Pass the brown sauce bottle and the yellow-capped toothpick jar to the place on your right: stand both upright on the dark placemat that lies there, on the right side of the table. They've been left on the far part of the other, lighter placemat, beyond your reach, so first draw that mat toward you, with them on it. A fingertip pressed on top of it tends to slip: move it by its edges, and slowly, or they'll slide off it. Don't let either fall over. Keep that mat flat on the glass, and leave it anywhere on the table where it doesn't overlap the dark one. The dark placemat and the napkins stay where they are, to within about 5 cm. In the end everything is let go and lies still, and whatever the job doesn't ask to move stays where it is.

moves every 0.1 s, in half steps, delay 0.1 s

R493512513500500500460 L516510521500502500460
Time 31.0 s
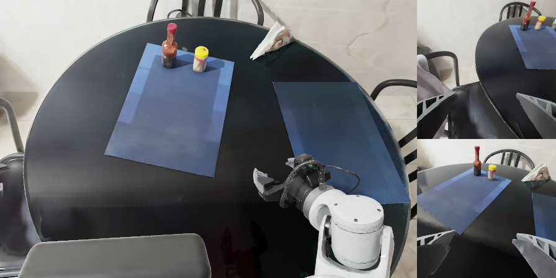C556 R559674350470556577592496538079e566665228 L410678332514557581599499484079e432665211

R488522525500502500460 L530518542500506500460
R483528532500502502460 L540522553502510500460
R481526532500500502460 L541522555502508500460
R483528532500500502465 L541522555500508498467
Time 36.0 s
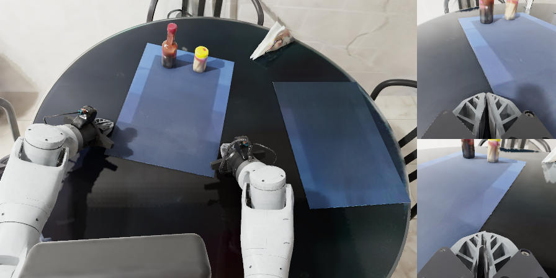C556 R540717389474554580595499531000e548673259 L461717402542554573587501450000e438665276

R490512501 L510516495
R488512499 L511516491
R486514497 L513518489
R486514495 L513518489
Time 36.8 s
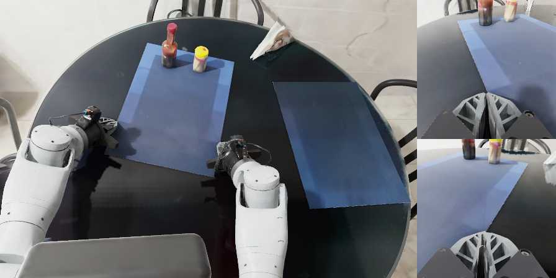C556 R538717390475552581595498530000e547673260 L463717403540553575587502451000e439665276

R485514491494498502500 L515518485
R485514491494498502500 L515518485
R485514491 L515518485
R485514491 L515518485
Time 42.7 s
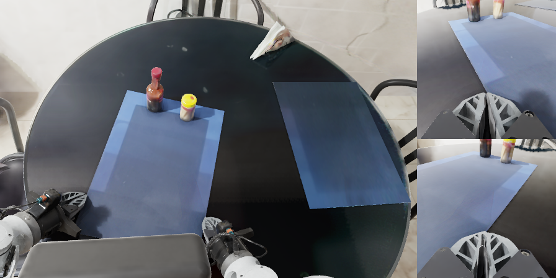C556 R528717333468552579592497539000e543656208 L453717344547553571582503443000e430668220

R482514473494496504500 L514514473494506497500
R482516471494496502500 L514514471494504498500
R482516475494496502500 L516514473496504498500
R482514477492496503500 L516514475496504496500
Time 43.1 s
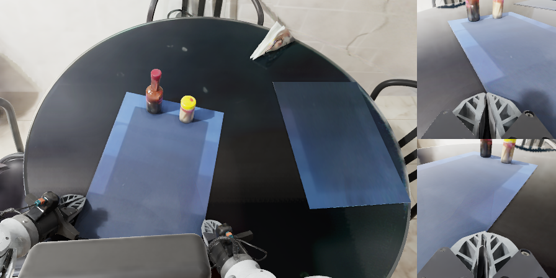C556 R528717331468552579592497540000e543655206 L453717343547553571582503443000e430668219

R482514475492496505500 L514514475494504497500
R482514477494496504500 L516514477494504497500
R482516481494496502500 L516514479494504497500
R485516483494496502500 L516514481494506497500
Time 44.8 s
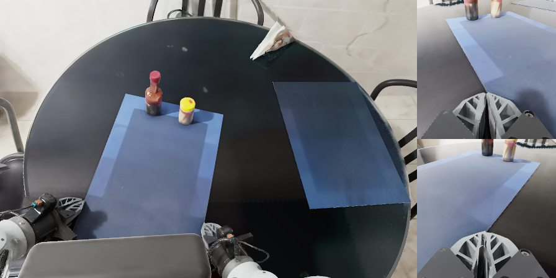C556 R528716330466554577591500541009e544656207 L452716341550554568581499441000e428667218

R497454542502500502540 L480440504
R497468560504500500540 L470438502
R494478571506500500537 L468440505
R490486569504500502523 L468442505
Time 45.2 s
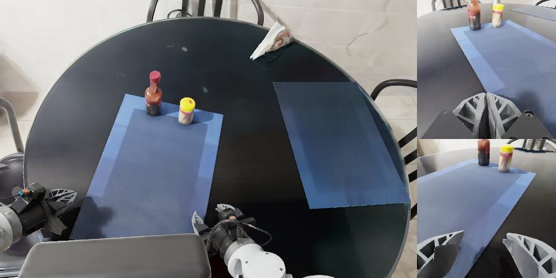C556 R527709340466553578591500541071e544660212 L448704341550554567581499441000e425666219

R488488571502500502508 L474452504
R490490573504500502500 L480462504
R488490573 L490480503
R490492571 L494490502
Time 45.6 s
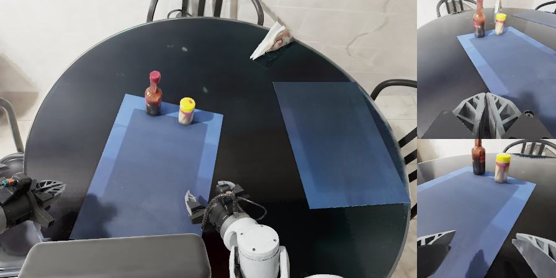C556 R525708353465551579592500540078e544667224 L444697342550554568581500441000e422666219

R490490571504500500500
R490490573
R490492571504500502500
R490490573
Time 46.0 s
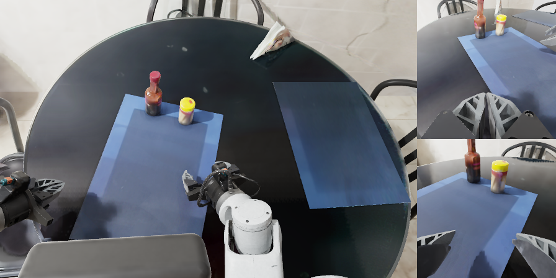C556 R522707367465549580592500540078e543671237 L444697342550554568581500441000e422666219

R492492571
R490490573504500502500
R496494545
R495494539
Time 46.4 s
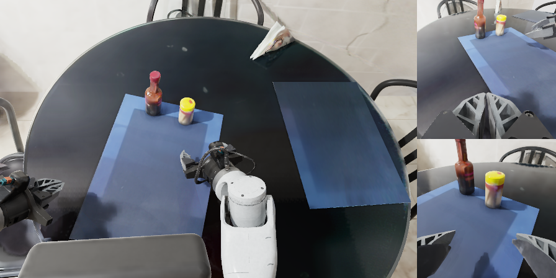C556 R520705380465547581592500540078e543673249 L444697342550554568581500441000e422665219

R495498541
R496494545
R498496526
R500496520502500500500
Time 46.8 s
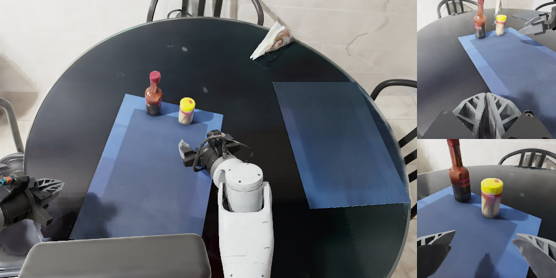C556 R519705387464547581592500540078e542673256 L444697342550554568581500441000e422665219

R500500520
R500500522
R500498520
R501496516
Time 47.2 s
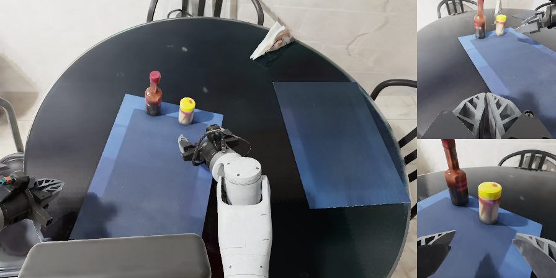C556 R519705391464546581592500540078e542673259 L444697342550554568581500441000e422665219

R501498512
R501500510
R501500510
R501498510502502500500
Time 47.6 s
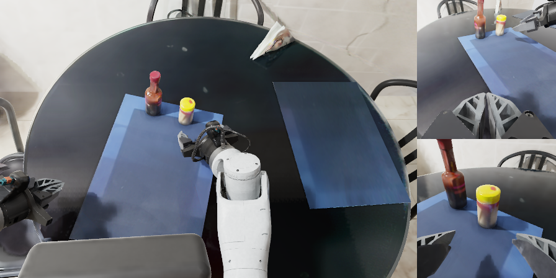C556 R518705393464546581592500540078e542673261 L444697342550554568581500441000e422665219

R501498510
hold
hold
hold
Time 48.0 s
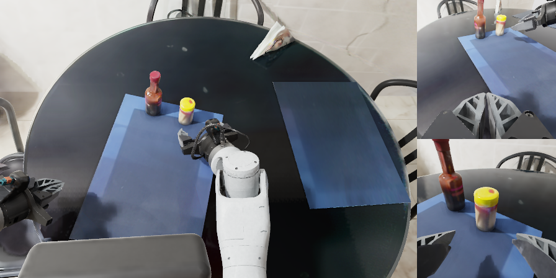C556 R519704394465545582592500539078e541672263 L444697342550554568581500441000e422665219

hold
R493506519
R485510537
R478508550
R474506554
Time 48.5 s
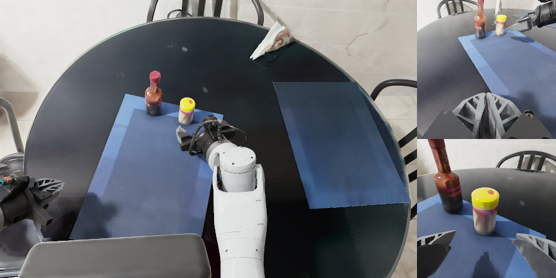C556 R516706400465546582592500539078e540671268 L444697342550554568581500441000e422665219

R474506554
R476504552
R480502546
R483502540
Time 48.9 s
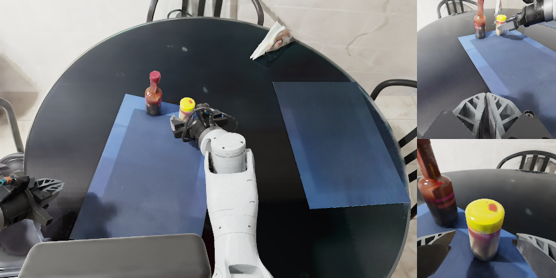C556 R512708410465546582592500539078e538669278 L444697342550554568581500441000e422665219

R490500521500498500460
R497498506500498500460
R500500500500500500461
R502502500500500500480
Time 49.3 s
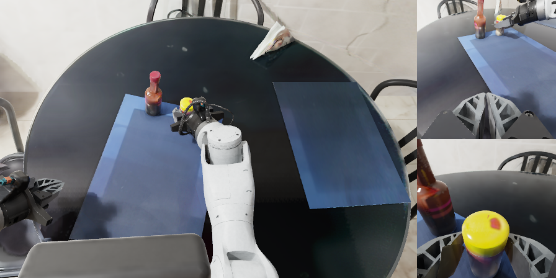C556 R510708413465545582592500540041e538667282 L444697342550554568581500441000e422665219

R502502500500500500486
R502502500500500500486
R502502500500500500486
R502490498
R504478496
R503462492
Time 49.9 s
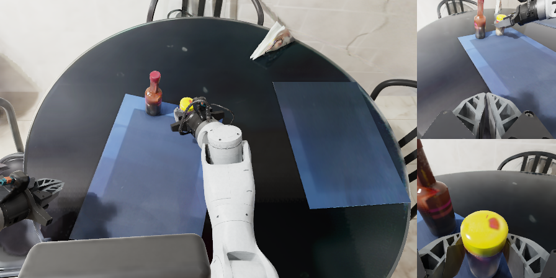C556 R511706413465545582592500540041e538667281 L444697342550554568581500441000e422665219

R505458488
R503472492
R502490496
hold
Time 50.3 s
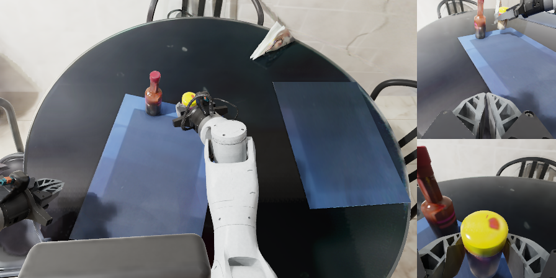C556 R511700411465545582592500540041e538668279 L444697342550554568581500441000e422665219

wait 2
R524500498500504500490
R550500498500510500490
R570502498500514500490
R572500498500514500490
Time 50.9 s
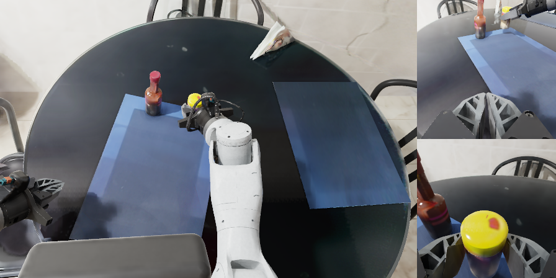C556 R519700411469545584594500535041e540669278 L444697342550554568581500441000e422665219

R574500498498514500490
R576500500500514500490
R576500500500514500490
R576500498500514500490
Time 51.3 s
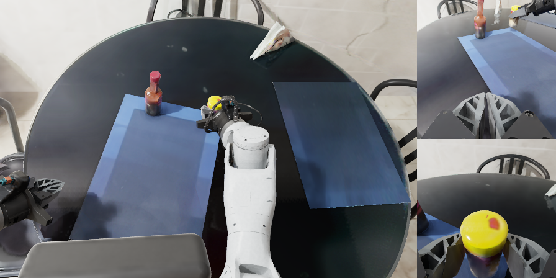C556 R533700410477546586596500526041e542669276 L444697342550554568581500441000e422665219

R574498498500516500490
R576500498500516500490
R574500498500514500490
R576500498500514500490
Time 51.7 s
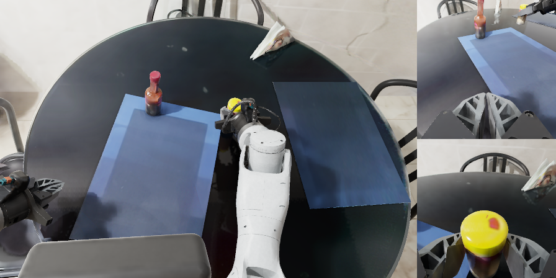C556 R548700410485546588599500517041e545670276 L444697342550554568581500441000e422665219

R576500498500514500490
R576500498500514500490
R576502498500514500490
R574500498500516500490
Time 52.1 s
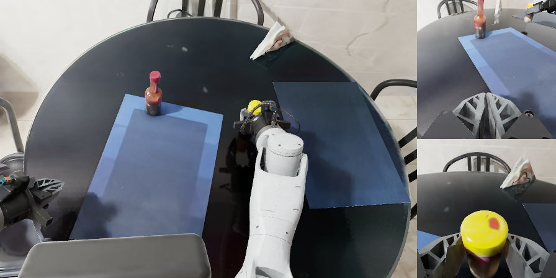C556 R562700410493546589600500508041e548669276 L444697342550554568581500441000e422665219

R574498500502516500490
R574498500502514500490
R576498500500514500490
R576496500500514500490
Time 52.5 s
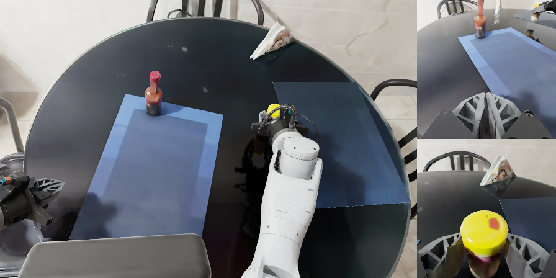C556 R576701409502546589600499498041e551669277 L444697342550554568581500441000e422665219

R574496500502514502490
R574498500502514500490
R574498500500514500490
R574498500500514500490
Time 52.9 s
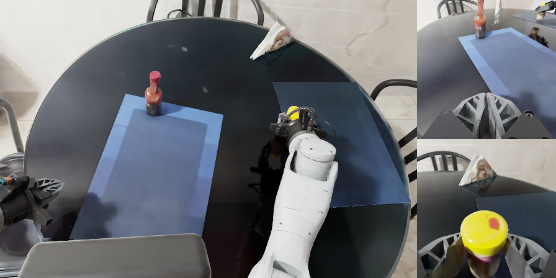C556 R591701409510546588599500489041e554668279 L444697342550554568581500441000e422665219

R568500500502514500490
R560502501502512500490
R550508500500508502490
R546510500
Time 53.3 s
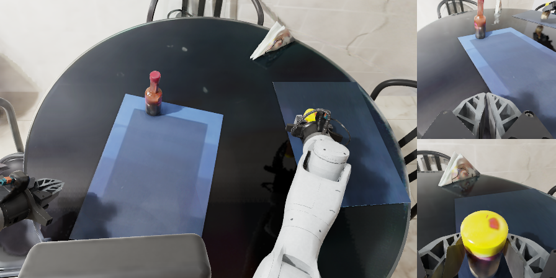C556 R603702409517546587598500481041e557666281 L444697342550554568581500441000e422665219

R534518501
R526524500
R514526501
R508520499
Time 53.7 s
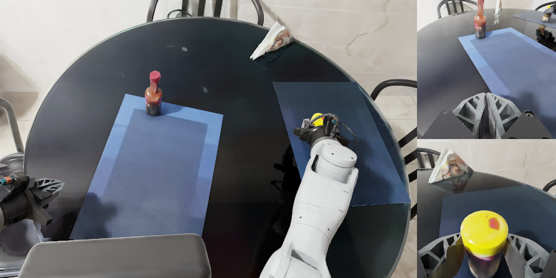C556 R608707408517546587598500481041e560665283 L444697342550554568581500441000e422665219

R502508502502500500535
R502506500500500500535
R502502500500500500526
R502498500500500500508
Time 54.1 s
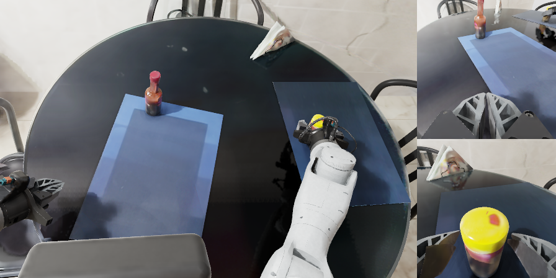C556 R608708408517545587598500481074e561665283 L444697342550554568581500441000e422665219

hold
hold
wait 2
R499490492
R497480482
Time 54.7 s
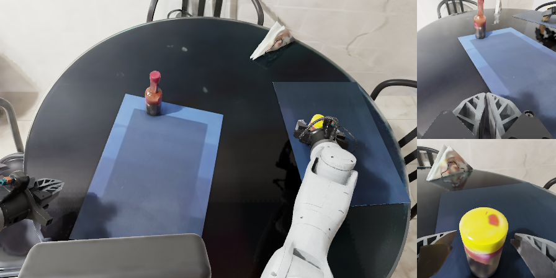C556 R608707408517545587598500481075e561665282 L444697342550554568581500441000e422665219

R493468466
R488460455
R489450445
R487448439
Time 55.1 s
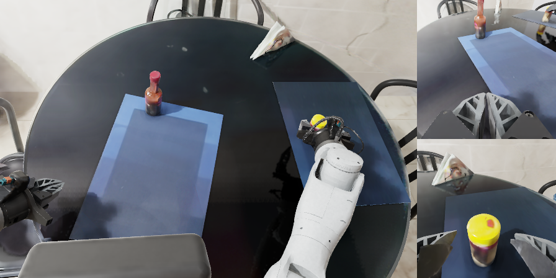C556 R606698400517546587598500481075e559668274 L444697342550554568581500441000e422665219

R489448435
R489450435
R493472460
R497494486
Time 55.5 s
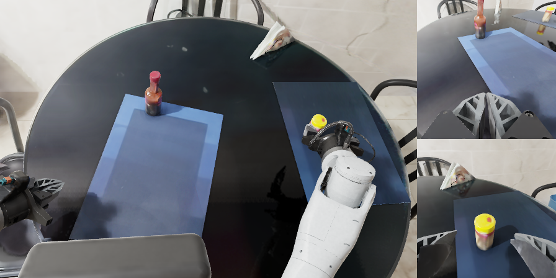C556 R605688390517545588598499481075e556671266 L444697342550554568581500441000e422665219

R498506496
R500504498
R498504498
R498504498
R500504498
hold
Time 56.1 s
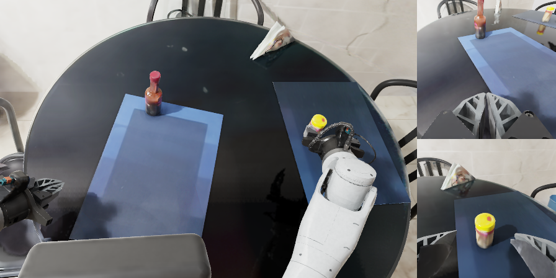C556 R604689389517545588598500481075e556671265 L444697342550554568581500441000e422665219

hold
R485504507500498500500e496500502
R440512527500488500500e492500505
R376520552502474502500e485500511
R319524567504464502500e477500516
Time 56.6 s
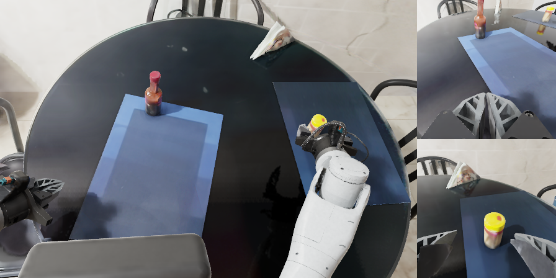C556 R593691394510545589599500489075e554671265 L444697342550554568581500441000e422665219

R273528567504456504500e474500520
R242528557506452503500e470498521
R228522538508450501500e470498521
R232518514506450502500e470498521
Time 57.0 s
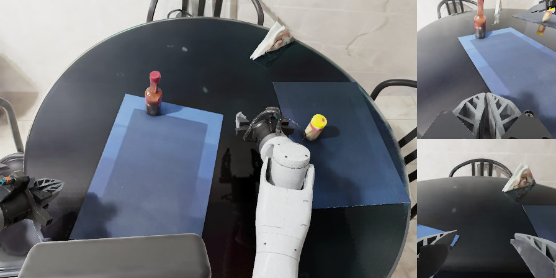C556 R544697405480541589598501521075e549671269 L444697342550554568581500441000e422665219

R253512496506452502500e472496520
R288506483508460501500e475496516
R338502477506468500500e481496512
R400502482504480500500e489498507
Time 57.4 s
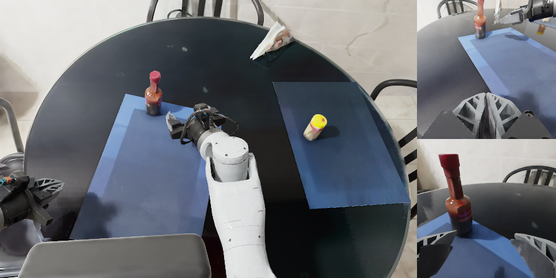C556 R502699402455537581588501548075e545671272 L444697342550554568581500441000e422665219

R459498495502492500500e494498504
R490498501
R498496502
R498496502
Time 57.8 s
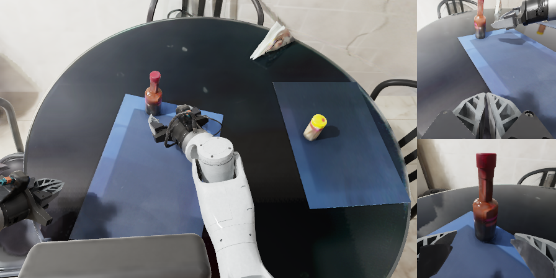C556 R497700401452537580586500551075e543671273 L444697342550554568581500441000e422665219

R498496502
R498496502
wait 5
R489506517
R477510536
R470510547
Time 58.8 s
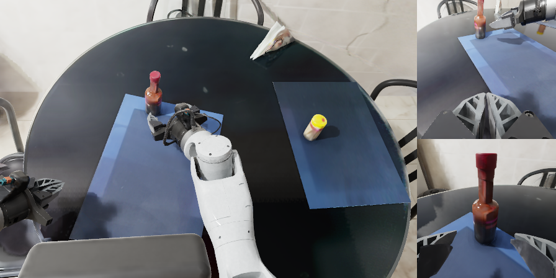C556 R494700404452537580586500551075e542669276 L444697342550554568581500441000e422665219

R470508551
R470506551
R472504548
R475504542
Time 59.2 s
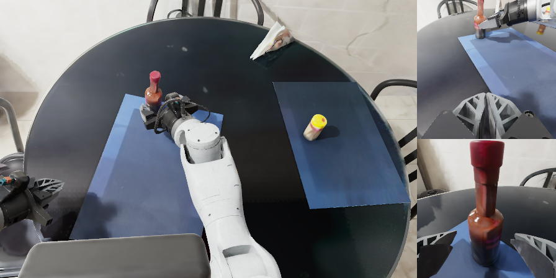C556 R488702414452536580586500551075e538665286 L444697342550554568581500441000e422665219

R479504536
R488502521500500500460
R497498508500500500460
R502500502500500500470
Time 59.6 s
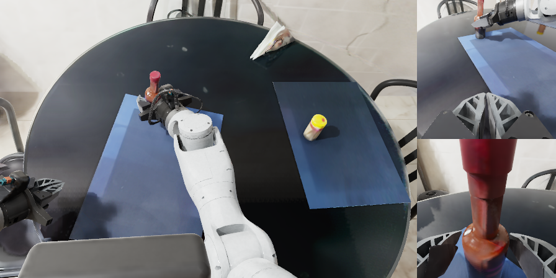C556 R486702419452536580586500551046e536661292 L444697342550554568581500441000e422665219

R500502500500500500486
R500502500500500500486
R502502500500500500486
R502490498
R504478496
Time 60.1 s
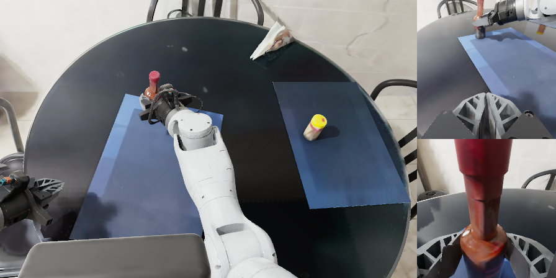C556 R486702419452537580586500551046e536661292 L444697342550554568581500441000e422665219

R505462492
R507454489
R505470494
R504488498
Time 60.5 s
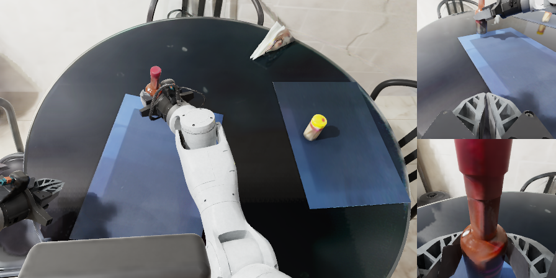C556 R487695417452536580586500551046e536663289 L444697342550554568581500441000e422665219

hold
hold
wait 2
R526498494500506500490
R549500488500510500490
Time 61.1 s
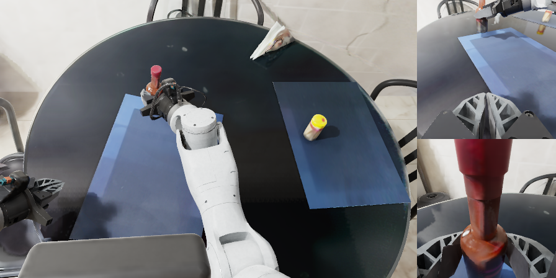C556 R488695416453537580586500551046e537664287 L444697342550554568581500441000e422665219

R569502484500514500490
R575502482500514500490
R575500482500514500490
R575502482500516500490
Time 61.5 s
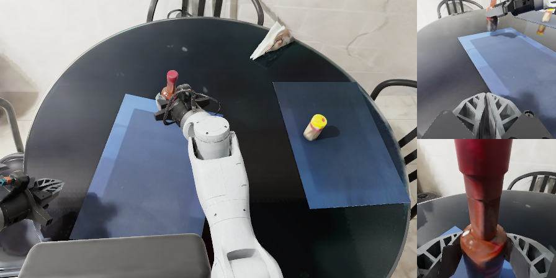C556 R501695413460537584590500543046e541667281 L444697342550554568581500441000e422665219

R575502482500516500490
R575502482500514500490
R577500482500514500490
R575500482500516500490
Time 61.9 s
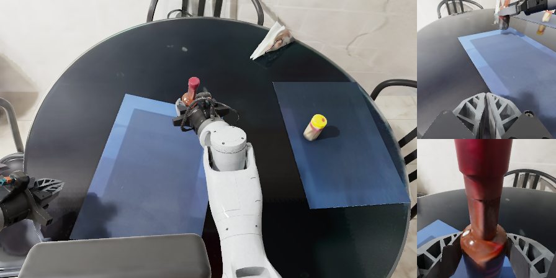C556 R516695409469537588594500534046e544670274 L444697342550554568581500441000e422665219

R575502482500516500490
R575502480500514500490
R577502482500514500490
R577500482500516500490
